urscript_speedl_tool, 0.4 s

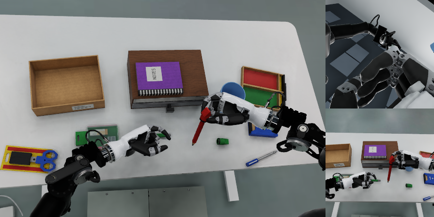R 221 672 243, -89 -37 -27, -39 32 86, 19, tips -45 124 183, -48 166 202, -49 123 148, -68 130 138, -87 137 128. L 145 793 199, 89 -44 -11, 32 43 84, 26, tips 36 113 189, 39 175 200, 43 125 148, 65 130 140, 85 134 133. Camera 911, 15 92 35, 99 -17 0

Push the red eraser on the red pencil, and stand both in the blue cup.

speedl(in_tool([0.126, 0.081, -0.157, -0.39, -0.10, -0.26]), a=5) # right
rq_move(255) # right
set_thumb([0.000, 0.000, 0.000]) # right
set_index([0.000, 0.000, 0.000]) # right
set_middle([0.000, 0.000, 0.000]) # right
set_ring([0.000, 0.000, 0.000]) # right
set_little([0.000, 0.000, 0.000]) # right
speedl(in_tool([0.016, 0.068, -0.091, -0.58, 1.38, 0.38]), a=5) # left
rq_move(169) # left
set_thumb([0.000, 0.000, 0.000]) # left
set_index([0.000, 0.000, 0.000]) # left
set_middle([0.000, 0.000, 0.000]) # left
set_ring([0.000, 0.000, 0.000]) # left
set_little([0.000, 0.000, 0.000]) # left
